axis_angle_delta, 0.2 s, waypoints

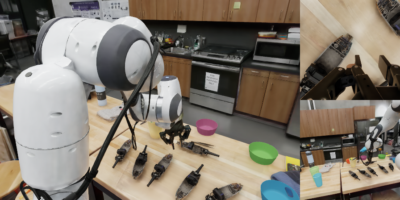R 546 -10 97, 16 -5 -99, 64 -75 15, 35. Camera -125 -305 676, 76 48 -43, 52 -85 -4

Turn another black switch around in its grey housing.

position: 3.0 -0.4 -0.1; rotation: 0.29 -0.25 -0.93 13.5; gripper: 3.4
